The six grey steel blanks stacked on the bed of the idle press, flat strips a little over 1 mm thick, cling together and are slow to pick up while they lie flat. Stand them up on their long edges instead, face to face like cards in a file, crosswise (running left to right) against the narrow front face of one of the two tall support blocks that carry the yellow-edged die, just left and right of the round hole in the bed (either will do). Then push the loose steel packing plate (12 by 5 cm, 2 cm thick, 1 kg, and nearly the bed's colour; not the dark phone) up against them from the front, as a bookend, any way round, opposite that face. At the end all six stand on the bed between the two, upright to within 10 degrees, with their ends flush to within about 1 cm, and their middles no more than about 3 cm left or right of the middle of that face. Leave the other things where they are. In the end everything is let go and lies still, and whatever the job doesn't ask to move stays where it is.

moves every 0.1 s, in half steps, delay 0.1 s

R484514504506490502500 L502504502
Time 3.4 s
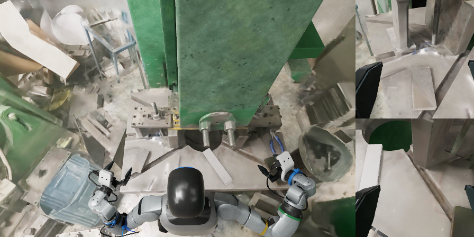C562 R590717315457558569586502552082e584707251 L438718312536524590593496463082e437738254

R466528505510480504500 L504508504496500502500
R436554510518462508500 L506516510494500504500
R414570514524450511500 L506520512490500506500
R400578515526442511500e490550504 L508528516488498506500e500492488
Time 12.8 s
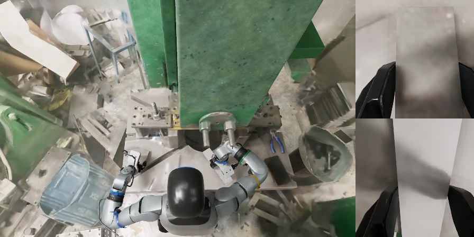C562 R544764325500600500415500447045e576710304 L449762331525571566595497467053e430729261

R502510492496500500460
R502506492 L502490496
R502502492 L502480494
R502492492 L518470490500512500490
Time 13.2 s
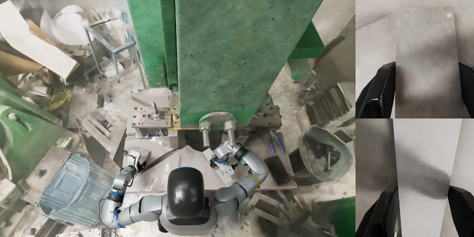C562 R544764325500600500415500447045e576710304 L449762331524572565595497468053e430729261

R502484492 L534460495504524498490
R498476496 L550462501508538498490
R494472500500500502490 L556464508512544496490
R490472500502504502490 L558470512514548496490
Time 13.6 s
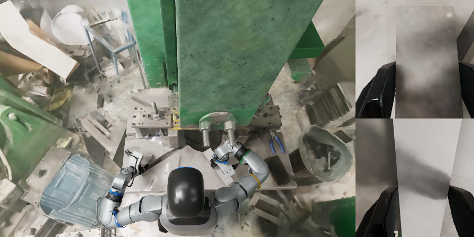C562 R544761324501600498415500448045e576708304 L454760327533575557589495455053e429726262

R488474500500508502490 L560476512514550498490
R480478499500512504490 L566476512512554496490
R478480499500514504490 L566478514512554496490
R476484499502516506490 L564482512512554496490
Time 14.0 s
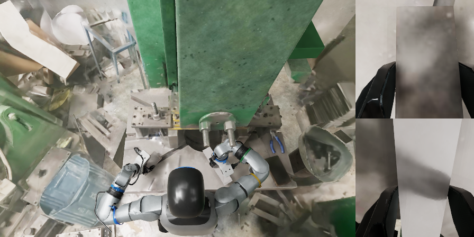C562 R542757324500600499412499452045e576705304 L463759326550574546572494431053e427721266

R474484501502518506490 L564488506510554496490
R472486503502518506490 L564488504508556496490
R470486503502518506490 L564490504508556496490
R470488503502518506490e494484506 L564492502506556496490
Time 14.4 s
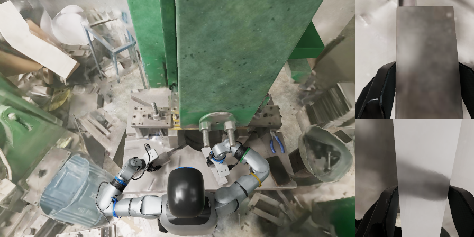C562 R538755324497600499408497461045e576703305 L474756327564571530546497411051e427720275

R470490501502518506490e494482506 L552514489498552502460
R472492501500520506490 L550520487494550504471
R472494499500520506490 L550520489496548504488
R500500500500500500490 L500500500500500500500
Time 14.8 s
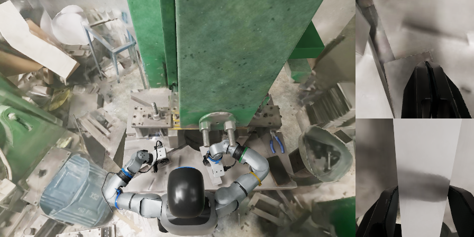C562 R534754325495600500404495472045e575701306 L486756327572569509514498401000e430723284

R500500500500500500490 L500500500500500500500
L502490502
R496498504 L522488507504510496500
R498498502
